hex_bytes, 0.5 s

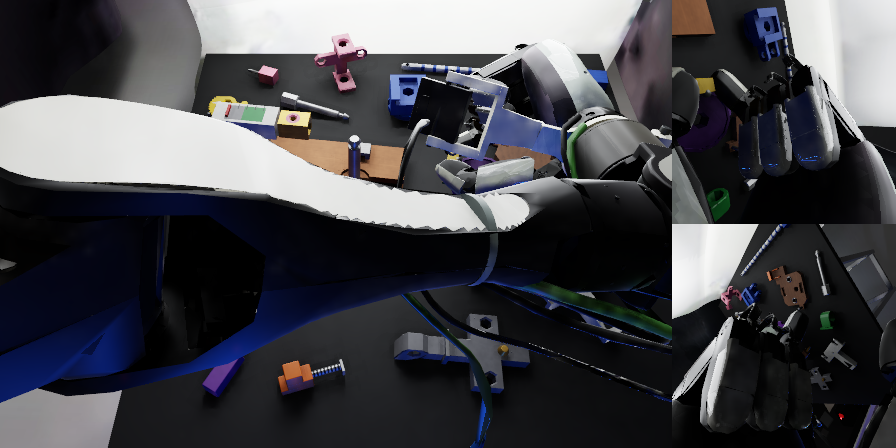R 351 279 316, 0 100 0, 85 0 -53, 61, tips 39 115 69, 42 29 76, 23 74 5, 38 72 -9, 49 71 -26. L 96 397 340, -37 92 11, 29 1 96, 11, tips 35 -90 71, 34 -52 73, 17 -76 7, 31 -76 -4, 42 -80 -24. Camera 463, -2 83 56, 100 3 0

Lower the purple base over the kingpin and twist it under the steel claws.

8008008008008008004C58008008008008008008008008008008008008008008008647FA7B984C7FD75FFFF800800800800800800800800800800800800800800800
